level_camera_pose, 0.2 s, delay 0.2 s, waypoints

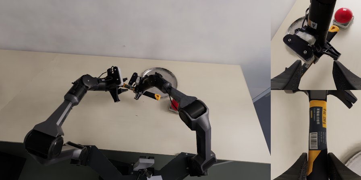R 24 857 504, -41 87 25, 39 -8 92, 27. L -41 686 425, 69 63 36, 26 25 -93, 44. Camera 959, 2 86 50, 100 -2 0
R506714376459587525539492592027 L490671356569563536526525407044

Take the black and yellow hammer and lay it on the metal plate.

R515700369454584527521481596000 L495676359569569523505528404043
